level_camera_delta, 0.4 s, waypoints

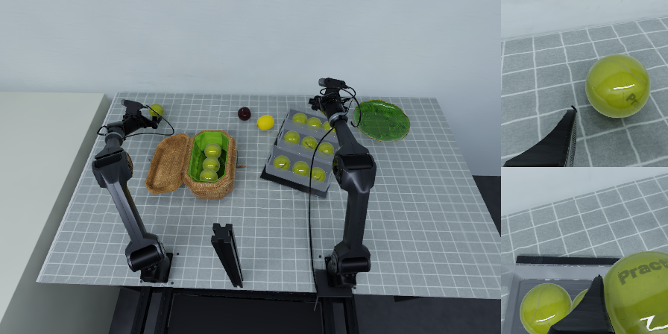R 303 779 757, 24 74 63, 94 -1 -34, 61. L -458 872 796, 22 53 82, 96 2 -27, 91. Camera 934, -1 86 52, 100 1 0

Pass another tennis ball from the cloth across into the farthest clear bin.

R500519501500500500469 L501509516500500500501
